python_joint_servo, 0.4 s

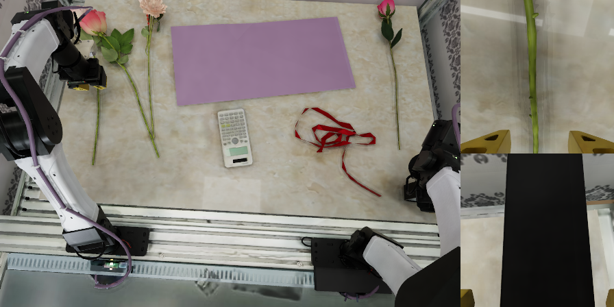R joints -25 69 37 -41 36 64, 164 -492 95, -4 -64 -77, -100 8 -1, 74. L joints 14 124 100 -65 1 5, 409 406 56, 1 0 -100, 15 -99 0, 31. Camera 10 5 796, 29 1 -96, 6 -100 1
right.servo_j([-0.444, 1.204, 0.639, -0.711, 0.636, 1.114])
right.gripper.move(0.074)
left.servo_j([0.247, 2.170, 1.744, -1.131, 0.018, 0.096])
left.gripper.move(0.031)

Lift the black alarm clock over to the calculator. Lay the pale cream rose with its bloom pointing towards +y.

right.servo_j([-0.447, 1.206, 0.621, -0.700, 0.623, 1.097])
right.gripper.move(0.075)
left.servo_j([0.243, 2.191, 1.767, -1.149, 0.020, 0.098])
